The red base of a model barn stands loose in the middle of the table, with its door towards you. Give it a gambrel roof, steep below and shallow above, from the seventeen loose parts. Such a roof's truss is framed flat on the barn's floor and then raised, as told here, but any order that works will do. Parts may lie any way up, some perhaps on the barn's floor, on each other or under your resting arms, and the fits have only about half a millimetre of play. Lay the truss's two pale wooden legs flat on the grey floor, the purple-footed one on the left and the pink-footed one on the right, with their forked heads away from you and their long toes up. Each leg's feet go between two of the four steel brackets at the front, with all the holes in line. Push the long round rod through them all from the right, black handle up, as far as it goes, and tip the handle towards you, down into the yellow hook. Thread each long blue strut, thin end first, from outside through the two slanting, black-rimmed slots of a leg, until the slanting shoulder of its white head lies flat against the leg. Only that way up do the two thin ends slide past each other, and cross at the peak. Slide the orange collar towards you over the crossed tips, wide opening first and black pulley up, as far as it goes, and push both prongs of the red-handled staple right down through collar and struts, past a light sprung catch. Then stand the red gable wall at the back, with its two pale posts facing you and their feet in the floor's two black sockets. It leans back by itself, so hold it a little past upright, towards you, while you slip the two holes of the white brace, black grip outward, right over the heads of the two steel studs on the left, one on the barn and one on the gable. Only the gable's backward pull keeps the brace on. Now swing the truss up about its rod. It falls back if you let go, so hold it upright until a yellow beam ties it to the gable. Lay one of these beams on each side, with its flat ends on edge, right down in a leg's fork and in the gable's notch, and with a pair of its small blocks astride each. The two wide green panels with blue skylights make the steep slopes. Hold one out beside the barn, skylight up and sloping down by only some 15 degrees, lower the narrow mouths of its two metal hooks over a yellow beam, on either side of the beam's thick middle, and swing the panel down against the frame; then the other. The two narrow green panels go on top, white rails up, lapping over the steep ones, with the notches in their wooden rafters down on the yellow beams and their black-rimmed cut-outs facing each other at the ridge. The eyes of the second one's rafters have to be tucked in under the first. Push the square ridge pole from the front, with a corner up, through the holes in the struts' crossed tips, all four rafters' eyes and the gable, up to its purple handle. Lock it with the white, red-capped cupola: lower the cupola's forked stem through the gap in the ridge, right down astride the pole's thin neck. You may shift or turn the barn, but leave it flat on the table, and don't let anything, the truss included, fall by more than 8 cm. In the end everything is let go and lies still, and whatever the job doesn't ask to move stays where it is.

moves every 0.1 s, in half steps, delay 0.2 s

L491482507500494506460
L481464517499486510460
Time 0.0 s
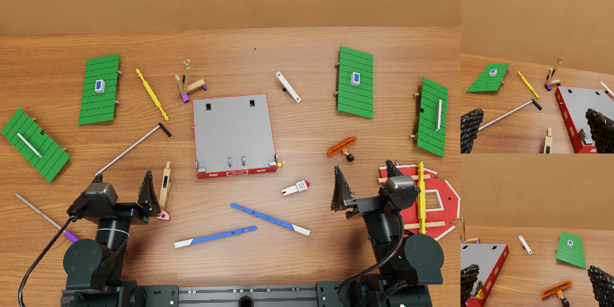C569 R565646298487503599599501513098 L445650296502511599599484500099

L476432538500480517460
L477392553507478524473
L480384574510476527485
L485392586510474527500
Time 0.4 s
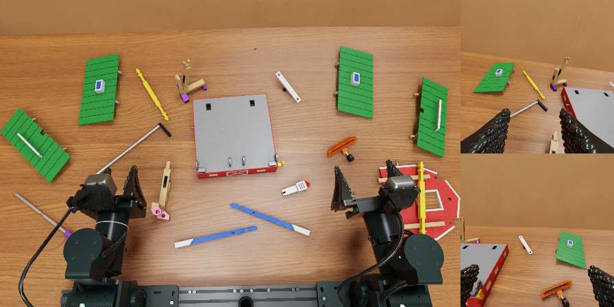C569 R565646298487503599599501513098 L443645301495514599599489507035

L490418588507476524500
L494434583505476521500
L498440578507478517500
L504448578507480515500
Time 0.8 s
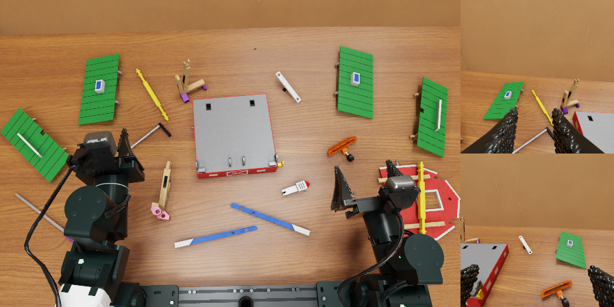C569 R565646298487503599599501513098 L443634316484511598599501516032

L510458580507482515500
L516462582507482515500
L510468556507486511500
L515476554507486511500
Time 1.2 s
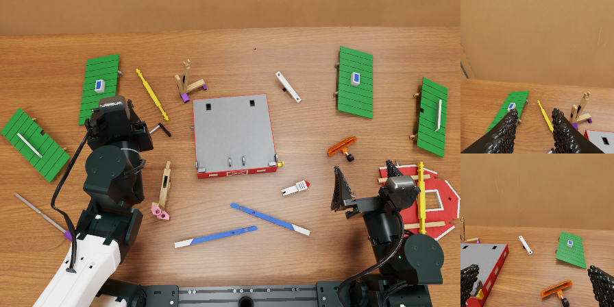C569 R565646298487503599599501513098 L446632329476510596597508524032

L520482562507486511500
L532492577506486513500
L521492556505488510500
L523500550504488508500
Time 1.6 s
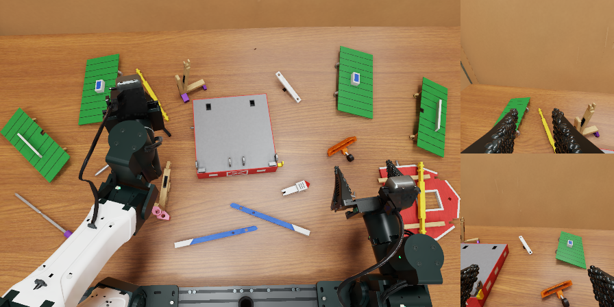C569 R565646298487503599599501513098 L449633339470508595595513529032

L528504554506488508500
L539516565506488508500
L528514548504490508500
L528518542504488508500
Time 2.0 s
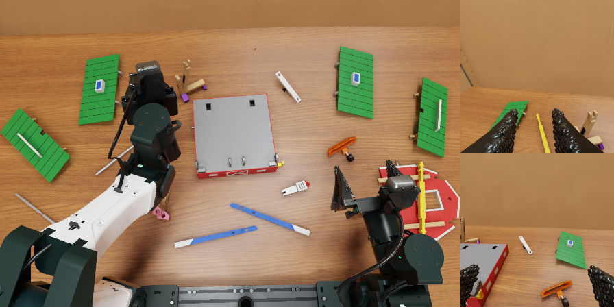C569 R565646298487503599599501513098 L454637348465506594593517533032

L532520543506488506500
L542538549504488508500
L530532536501490509500
L530534530502490507500
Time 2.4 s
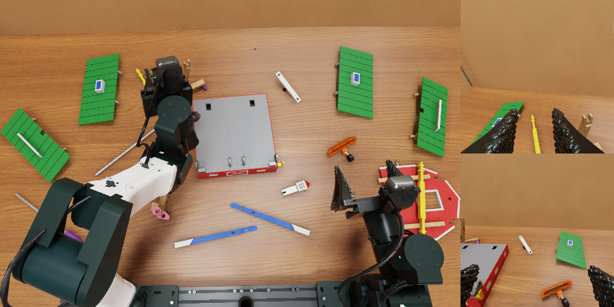C569 R565646298487503599599501513098 L459645355461505592591520537032

L532534530504490506500
L541552534504490508500
L530544523500490506500
L528544518500490506500
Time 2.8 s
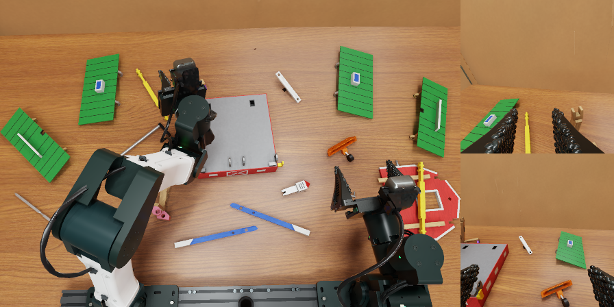C569 R565646298487503599599501513098 L465653359457503590588522541032

L526536516505492504500
L529542514503492503500
L526544511501494504500
L521528512503494503500
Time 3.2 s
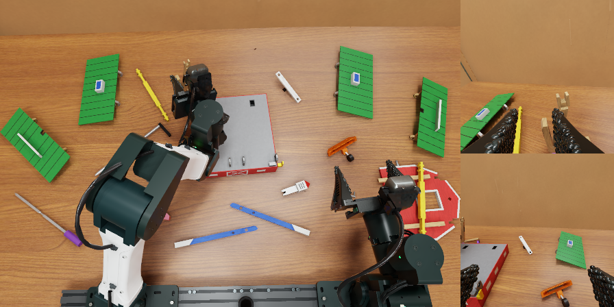C569 R565646298487503599599501513098 L468662361454502589586525544032

L519518511
L518516509
L518514509
L516512508
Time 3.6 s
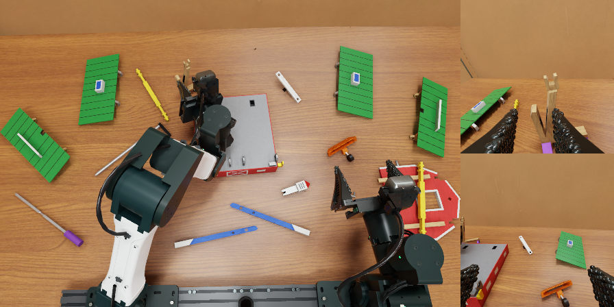C569 R565646298487503599599501513098 L471667362452501588585526546032

L516510508
L518512509
L518512509
L516508508
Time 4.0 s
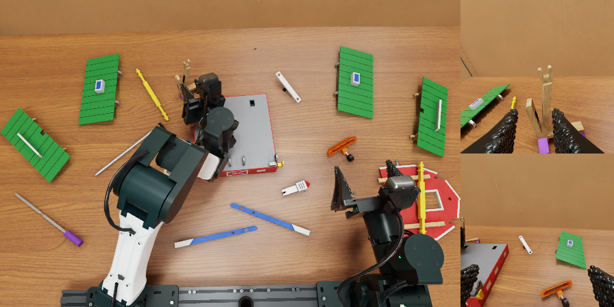C569 R565646298487503599599501513098 L472670362452501588585526546032

L513502507
L511498506
L511498506
L510498508
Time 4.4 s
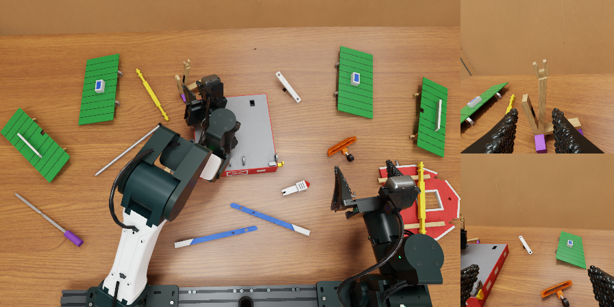C569 R565646298487503599599501513098 L472671362452501588585527546032

L512498508
L509500505
L506500502
hold
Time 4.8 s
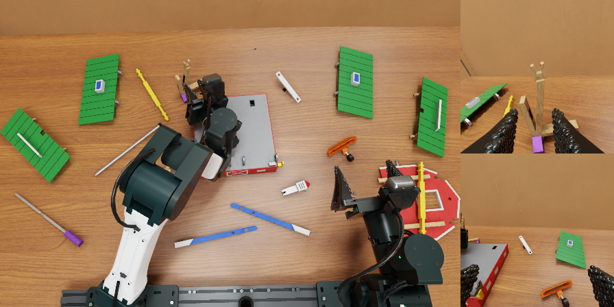C569 R565646298487503599599501513098 L474671363452500588585526546032

hold
hold
L492498516
L483498530502500501500
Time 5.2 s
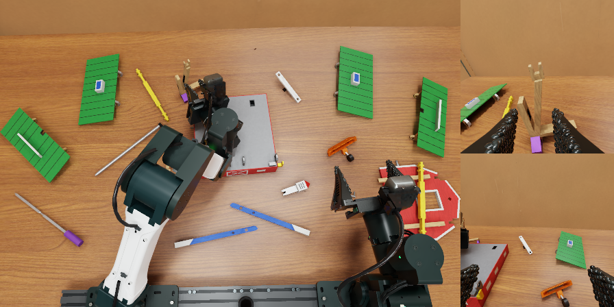C569 R565646298487503599599501513098 L474671363452500588585526547032

L483498530
L477504530
L479504529
L482504528
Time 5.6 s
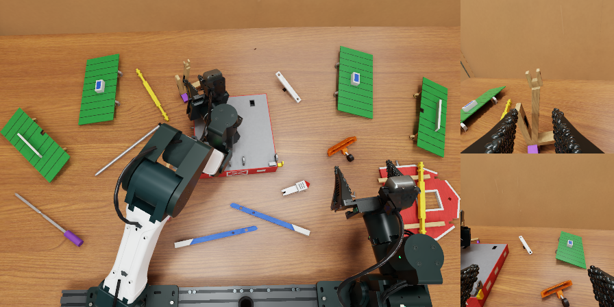C569 R565646298487503599599501513098 L473670366451499587584525548032

L486504523
L487504519
L485504518
L484504520
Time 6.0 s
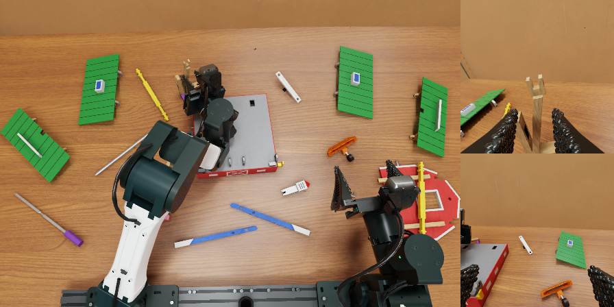C569 R565646298487503599599501513098 L471670369451499587584525548032

L482506521497500503500
L485506518
L489506513
L490506509
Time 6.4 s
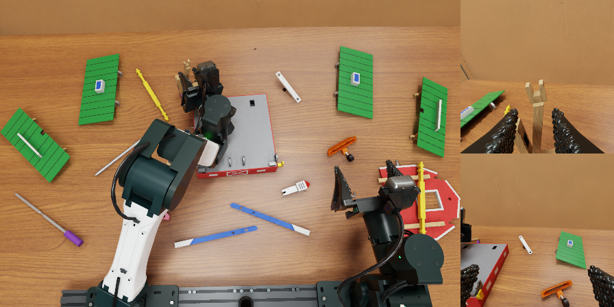C569 R565646298487503599599501513098 L470670371450498587584525549032

L491504507
L491506507
L491506507
L494504506
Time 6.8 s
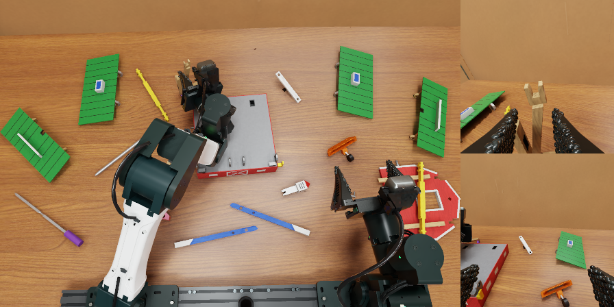C569 R565646298487503599599501513098 L469670372450499587584526548032

L497502503
hold
L502500501500502500468
L500500500500500500468
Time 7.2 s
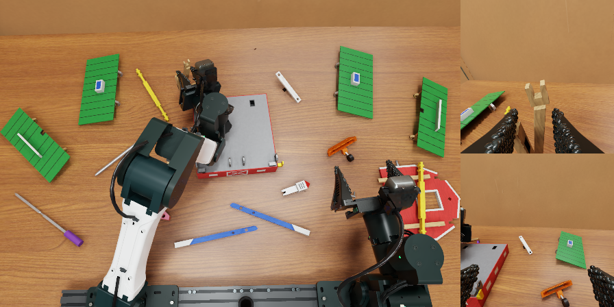C569 R565646298487503599599501513098 L468670372451499587584526548032

L498500499500500500491
L498500499500500500491
L498498499500500500491
hold
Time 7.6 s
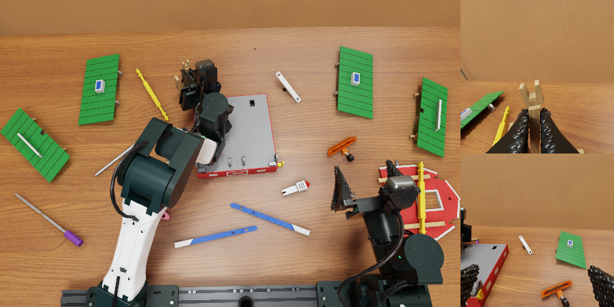C569 R565646298487503599599501513098 L468671372451499587584527547009

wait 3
R483502500496492505500 L502474501503500499491
R464502500492482510500 L504450501504502495491
R439506498484470516500 L509432516498508495491
R424498494482462521500 L512414532496514492491
R415486489481460523500 L516408546494518487491
R412482486481458523500 L519404555493522483491
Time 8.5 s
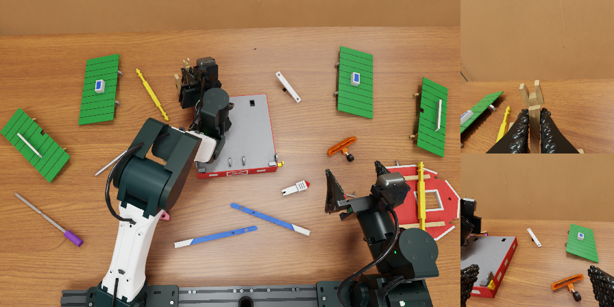C569 R558650298475512596597508524098 L469670374454507588584534542009

R412482484479460522500 L520404552492524480491
R413486482477460524500 L521406548490524480491
R412486478475460523500 L522412535486522478491
R412486473475460523500 L522414527485520478491
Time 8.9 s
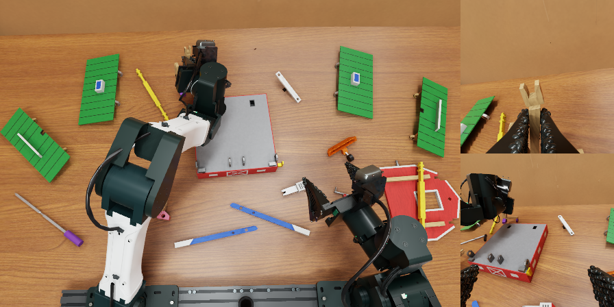C569 R545652296454522586588521541098 L470667381462525589588540526009

R411484469474460520500 L524416515483518475491
R412484467472462520500 L523414508484516473491
R413486463471462517500 L523420495484512473491
R415490459469464517500 L524422487482510473491
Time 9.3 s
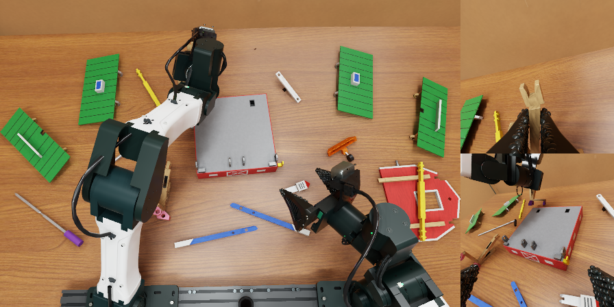C569 R532654292436532570576536553098 L471667382473549583592539507009

R419488459471466515500 L525428477480506472491
R422488458472466513500 L525432471480504472491
R436484465477472511500 L525440460478502473491
R447484471482478509500 L527452454475502474491
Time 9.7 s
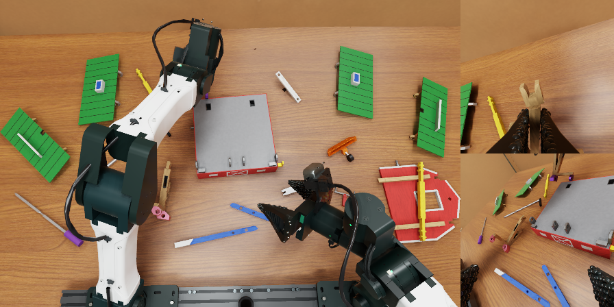C569 R519657285424540550564550558098 L473666376480569570595532495009

R464478483493486508500 L525454452477498475491
R477476492497492508500 L525456452478496473491
R485472499502496507500 L525466447475494474491
R487472500504496508500 L526472445474494476491
